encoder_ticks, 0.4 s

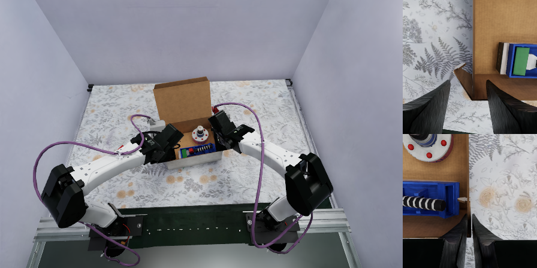R joints 36 87 61 -32 13 21, 300 -119 102, 55 10 -83, 18 -98 0, 5. L joints -46 85 62 -47 -28 -51, 253 122 107, 55 10 -83, 18 -98 0, 47. Camera -144 -28 913, 53 -1 -85, -3 -100 -1
2455,3041,2742,1680,2198,2292,5,1522,3013,2756,1510,1730,1464,47

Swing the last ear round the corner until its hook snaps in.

2455,3041,2742,1680,2198,2292,0,1522,3028,2759,1535,1733,1463,48
